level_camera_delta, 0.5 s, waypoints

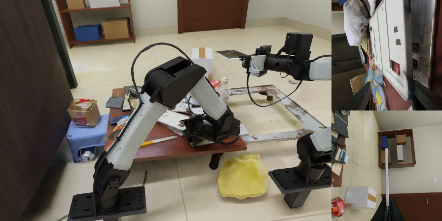R 293 257 781, -68 11 72, -4 -99 11, 3. L 73 504 678, -52 38 76, 24 92 -30, 41. Camera 548, 0 53 85, 100 0 0

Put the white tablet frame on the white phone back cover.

R498500499500499500497 L511497487492498492503
